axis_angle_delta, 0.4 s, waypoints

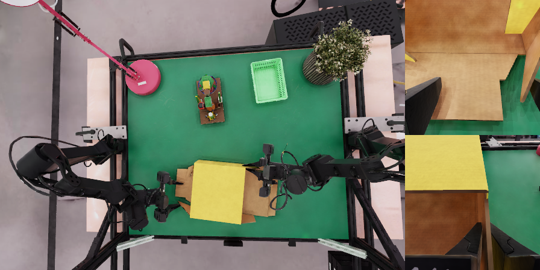R -83 -56 74, 11 93 -34, 99 -11 2, 2. L -191 198 36, -6 -78 -63, -99 10 -3, 77. Camera 0 1 854, 4 12 -99, -2 -99 -12

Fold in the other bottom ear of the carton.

right position: 0.0 0.0 0.0; gripper: 0.0
left position: 3.7 -3.9 0.0; rotation: 0.57 0.81 -0.09 0.7; gripper: 7.9
